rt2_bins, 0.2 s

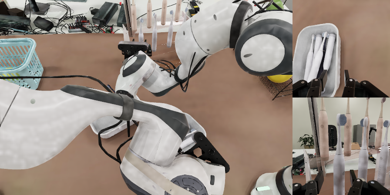R 649 -56 193, 98 -16 -9, -16 -99 3, 53. L 94 -208 132, 45 -21 -87, -77 -58 -26, 39. Camera -111 -69 769, 59 -1 -80, -2 -100 0

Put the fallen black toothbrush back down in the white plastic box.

0 107 129 131 127 131 129 102 128 128 128 128 128 128 143
